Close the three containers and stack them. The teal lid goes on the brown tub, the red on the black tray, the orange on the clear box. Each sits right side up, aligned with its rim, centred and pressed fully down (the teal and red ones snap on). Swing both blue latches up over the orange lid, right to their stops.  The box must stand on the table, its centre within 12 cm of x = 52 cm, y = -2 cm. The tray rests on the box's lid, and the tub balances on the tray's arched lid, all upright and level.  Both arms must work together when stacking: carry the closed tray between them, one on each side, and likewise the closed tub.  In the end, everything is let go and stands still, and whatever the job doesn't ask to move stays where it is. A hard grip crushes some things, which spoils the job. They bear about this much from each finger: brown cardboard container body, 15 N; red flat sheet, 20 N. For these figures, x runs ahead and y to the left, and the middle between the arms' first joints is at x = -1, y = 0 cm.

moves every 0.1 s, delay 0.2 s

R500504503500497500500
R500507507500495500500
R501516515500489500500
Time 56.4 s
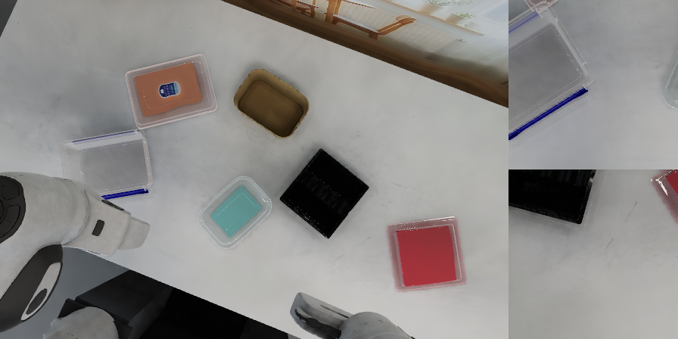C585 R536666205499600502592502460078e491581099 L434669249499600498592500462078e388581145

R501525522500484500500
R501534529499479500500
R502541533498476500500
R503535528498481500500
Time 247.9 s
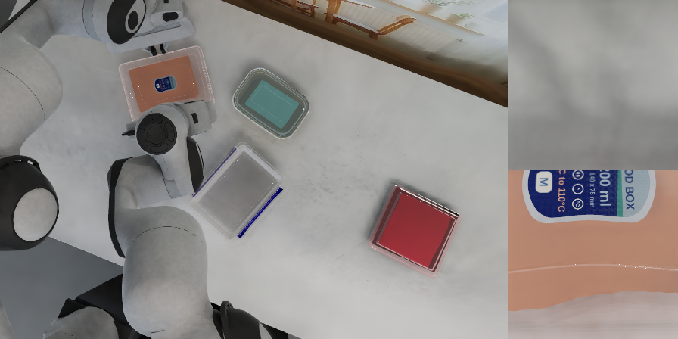C585 R450732305491594532597501524017e480619199 L442727343507596472597500524014e406630251

R519433480503495500500 L518459457491494498500
R524438473503493500500 L521465449491493499500
R528448466502492500500 L524474441491491499500
R531455461502491500500 L526481436491490499500
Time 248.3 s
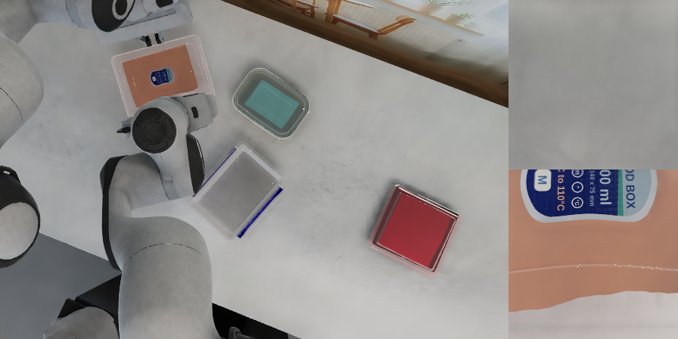C585 R454718303490594533596500528017e484609193 L444712340509596473596499528014e405619247

R523464469503493500500 L521491445492492499500
R523471468504492501500 L522497443493492499500
R524475467505491501500 L522500442494491498500
R518478475505493501500 L519502450494492498500
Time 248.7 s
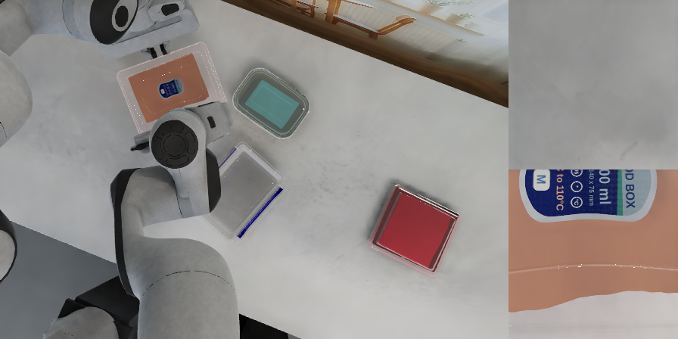C585 R463712293488595530593500536017e491600187 L449706330511595471593500536014e405609241

R521479472505493501500 L521502447494491498500
R522479470505493502500 L523501444495491499500
R516480476506495502500 L520501451495493499500
R520480472506494502500 L523501447495492499500
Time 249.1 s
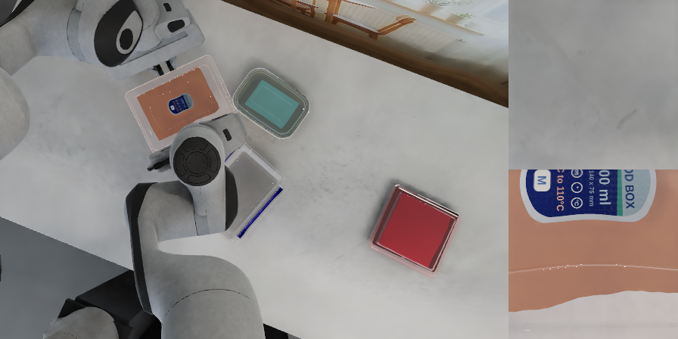C585 R470711285486595528589500545017e497595183 L453707320514595471590500544014e405603236

R522480469506493502500 L526501444495491499500
R516481475505495501500 L522501451495492498500
R519481473505494501500 L525501448496492498500
R520482470505493500500 L526500445496491498500
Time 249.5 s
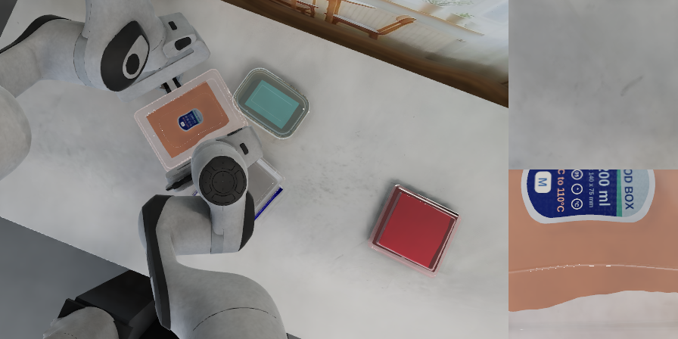C585 R477711277482595527586501552017e503591179 L457707311516595472586500551014e406597231

R514482476505494501500 L523500452496493499500
R518483472505494500500 L525500448496492499500
R520484470505493500500 L528499445496491499500
R514485475505495500500 L525500453496493499500
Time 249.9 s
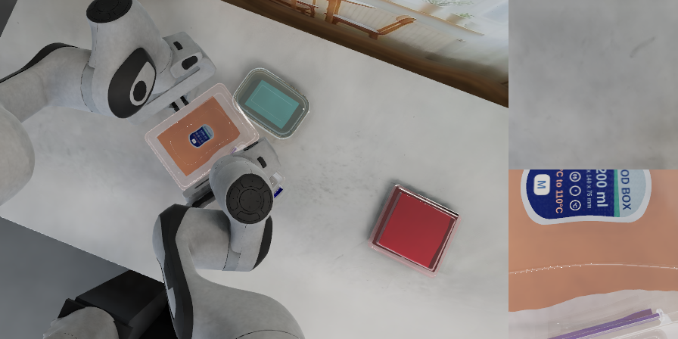C585 R484710270479595525581502558017e508588174 L461707302519595474582500558014e407593226

R517486472505494499500 L528500449496493499500
R518486469505493499500 L530500446497492499500
R511487475504495499500 L528499455497493499500
R513489472503494498500 L530500452497493499500
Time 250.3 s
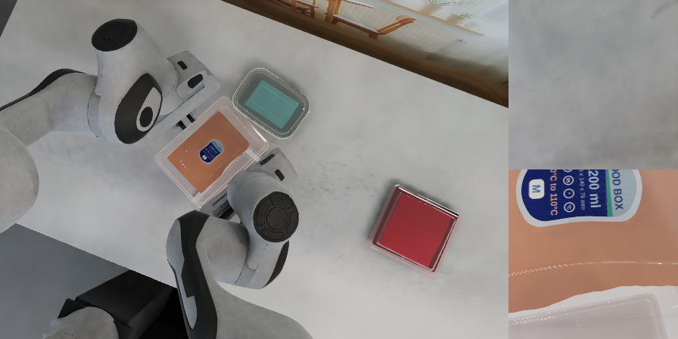C585 R491710263476594525576502565017e512585169 L465707292521594475576500564014e408589220

R511491472503494498500 L530499454497493499500
R507492474502494498500 L529499458497494499500
R506494474501495498500 L529500460498495499500
R504495475500495499500 L529500464498495499500
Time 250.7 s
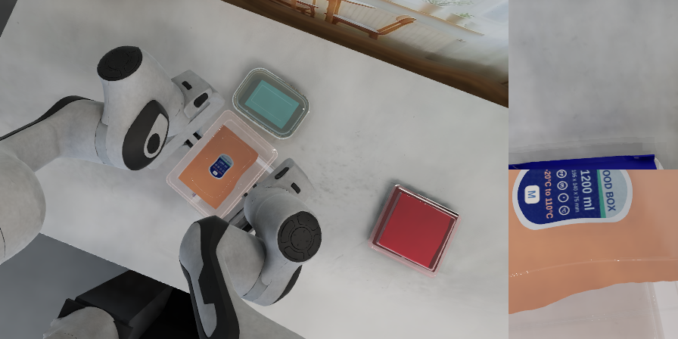C585 R498709257475593526572500570017e514583165 L468708283523594476571501570014e409586215

R502496476499496499500 L529500467498496498500
R500496478499496499500 L528500470498496498500
R497496481499497499500 L526500474498497498500
R495497483 L525500478498498499500
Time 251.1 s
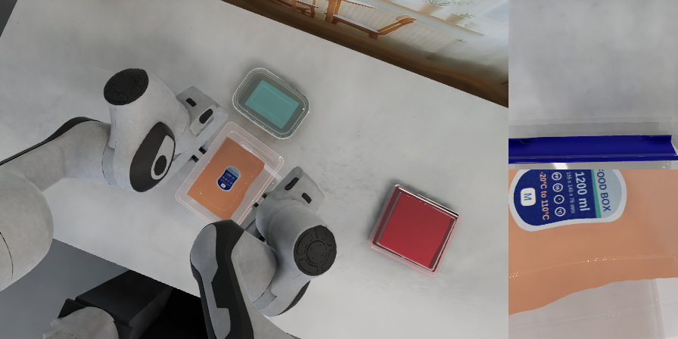C585 R503709253475593525568499573017e514582162 L470709276523595477568501574014e410584212

R494499483 L524501481
R494500484498499499500 L525502482499499499500
R494502483 L525502483
R494501484498499499500 L525502484499499498500
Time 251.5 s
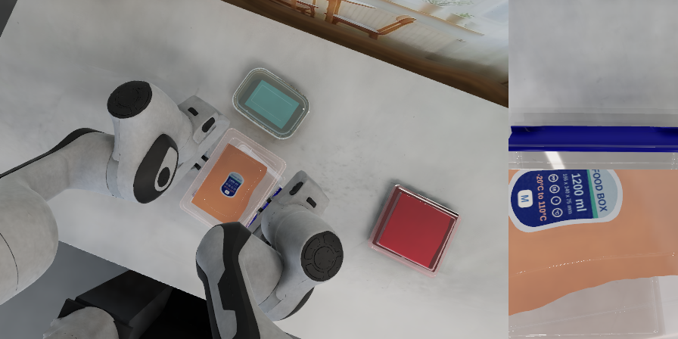C585 R505710251475594525567499575017e514581161 L471710273523595478566501575014e411583211

R493500486 L524500486
R492499488 L523498488
R491498489 L523497490
R491498489 L523496491
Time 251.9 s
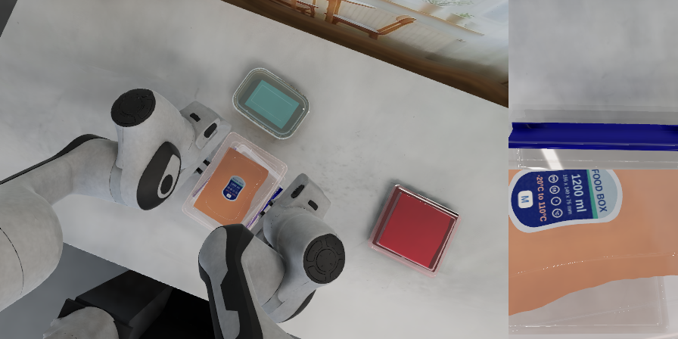C585 R505711249475594524566499575017e514581161 L471711271523595479565501576014e412583210

R491498489 L523496491
R491498489 L523496491
R491498489 L523496491
R491498489 L523496491
R491498489 L523496491
R491498489 L523496491
R491498489 L523496491
R491498489 L523496491
R491498489 L523496491
R500500500500500500500 L500500500500500500500
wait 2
R499502496 L505498501
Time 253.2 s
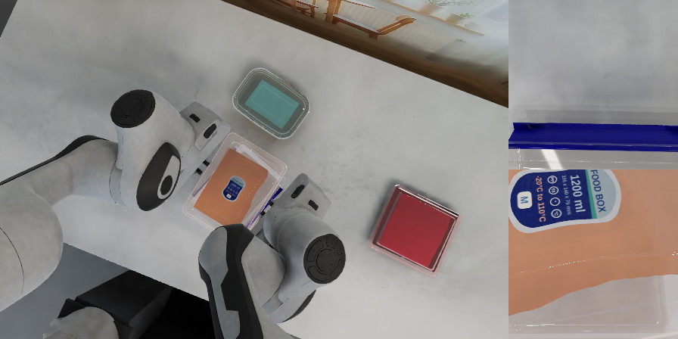C585 R506710250475594525566498575017e514581161 L470712271522595479565502576014e412583210

R501504498499499500500 L508496502
R504504502500499500500 L509496503
R506503505 L509496502501500499500
R506503506500498501500 L509497502
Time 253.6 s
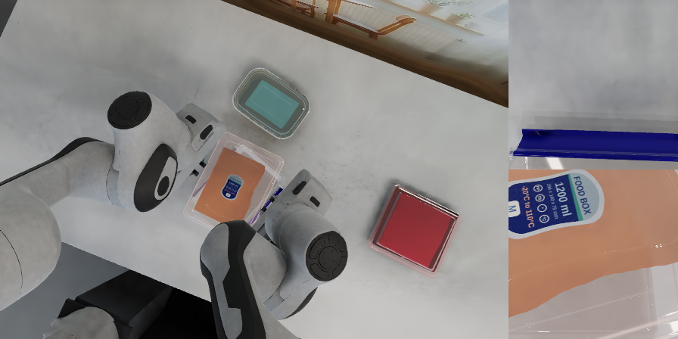C585 R506710252474593526566497575017e515582161 L469712271522595479565502576014e411583210

R504504504 L509497501
R501505501499497500500 L509497501500499498500
R498505497498497500500 L510497500500498498500
R496505495498496500500 L510497500500497498500
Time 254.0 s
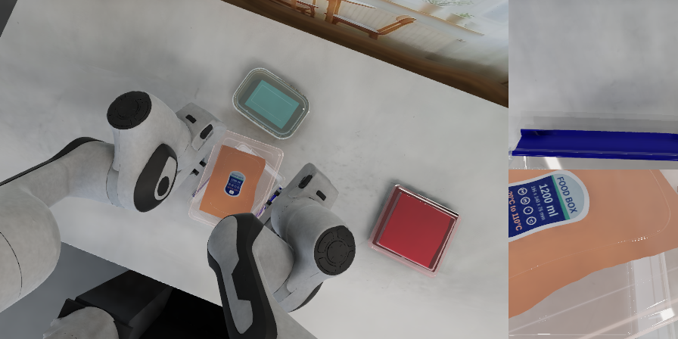C585 R509709256474593527565496576017e517582163 L469712271522595479565502576014e411583210

R495505494498496500500 L510497500500496498500
R494504493497495500500 L511497499500495498500
R494504493497495500500 L511496499500494498500
R494504493497495500500 L512496498500494498500
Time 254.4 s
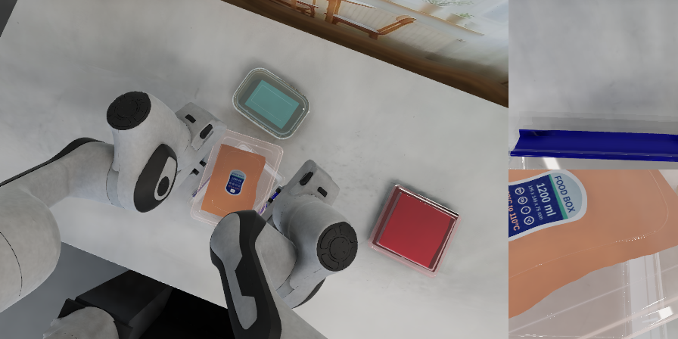C585 R509710256473593527563496577017e518583164 L469712271522595480563501577014e411583210

R494504493497495500500 L512496498499495498500
R494504493497495500500 L512496498499495498500
R493504493497495500500 L512496498499495498500
R493504493497495500500 L512496498500495498500
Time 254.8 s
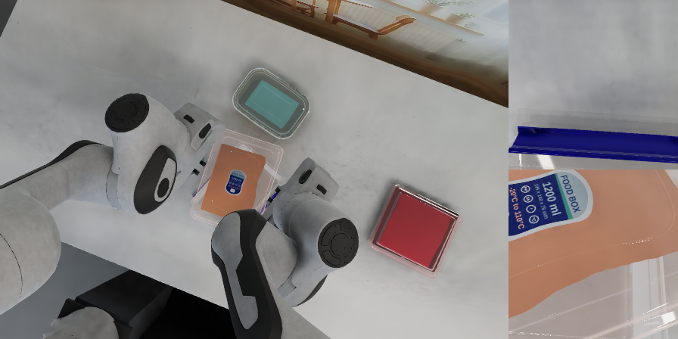C585 R509710257473593526561496579017e518583164 L469712271523595481561501579014e411583209

R493505493497495500500 L512496498500494498500
R493505493497495500500 L512496497500494498500
R492504493497495500500 L513496497500495498500
R492504493497495500500 L513496497500495497500
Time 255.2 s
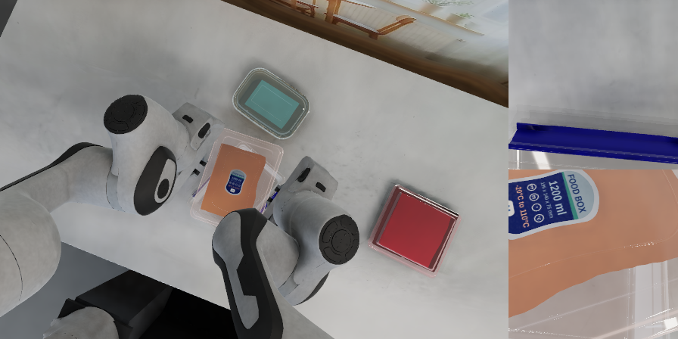C585 R509710257472593524557496582017e518583164 L470712271524595482558501582014e412583209

R492504494497495500500 L513496497499495497500
R492504494497495500500 L513496497499495498500
R491504494497495500500 L513496497499495498500
R491504494497495500500 L513496497500495498500
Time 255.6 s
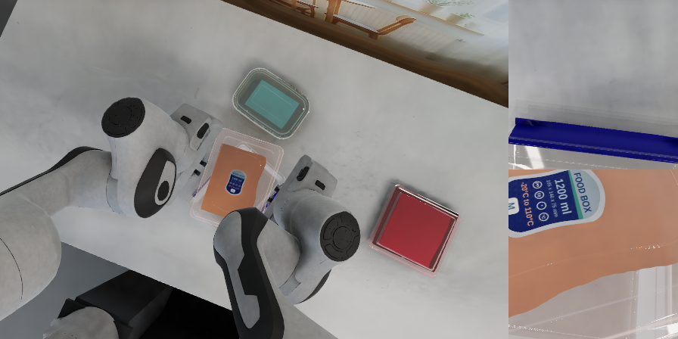C585 R509710257471593523554496584017e519584164 L470711271526595483555500584014e412582208

R491504494497495500500 L513496497500495497500
R491504494497495500500 L513496496499495498500
R490504494497495500500 L513496496499495498500
R490504494497495500500 L514496496499495498500
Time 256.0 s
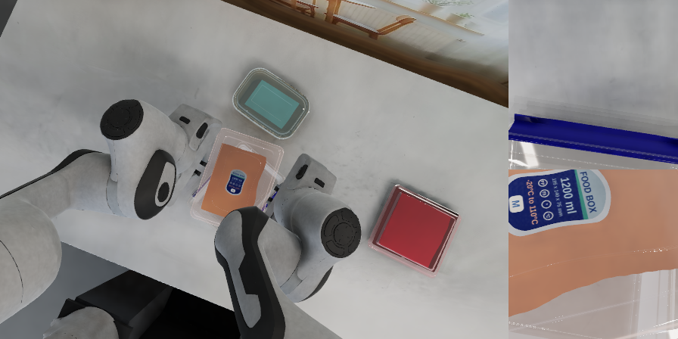C585 R509710257471593521551496586017e519584165 L470711271527595484552500585014e412582208

R490504494497495500500 L514496497500495497500
R490504495497495500500 L514497496500495497500
R489503495497495500500 L514497496499495498500
R489503495497496500500 L513497496499497498500
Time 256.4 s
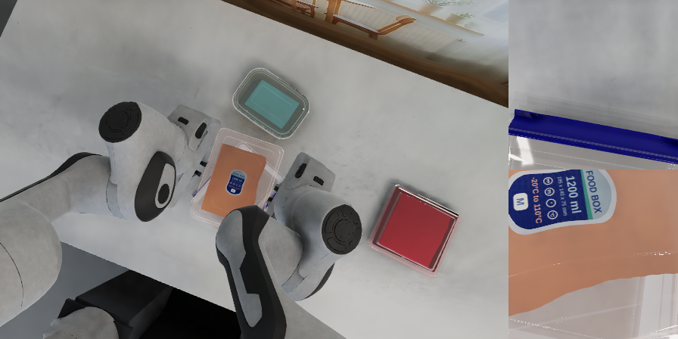C585 R509711257470593520548497587017e520584165 L470711271528595485549499587014e412582207

R489503494498497500500 L513496497499498498500
R489503494498498500500 L514496497
R489503494498498500500 L514497497
R489503494498498500500 L513497497
